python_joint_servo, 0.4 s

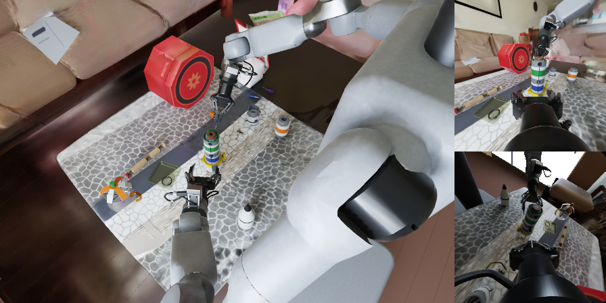R joints 0 58 -61 50 15 34 -57, 509 -95 134, -15 62 -77, 82 51 26, 3. L joints 41 -46 41 -76 -41 -22 14, 438 46 102, 51 -79 -34, -84 -55 2, 78. Camera 28 449 992, 36 -46 -82, -79 -62 0
right.servo_j([-0.007, 1.007, -1.060, 0.879, 0.259, 0.593, -0.989])
right.gripper.move(0.003)
left.servo_j([0.711, -0.808, 0.721, -1.326, -0.709, -0.387, 0.237])
left.gripper.move(0.078)

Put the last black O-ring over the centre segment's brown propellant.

right.servo_j([-0.007, 1.007, -1.060, 0.884, 0.259, 0.593, -0.989])
right.gripper.move(0.002)
left.servo_j([0.616, -0.769, 0.636, -1.484, -0.858, 0.258, 0.053])
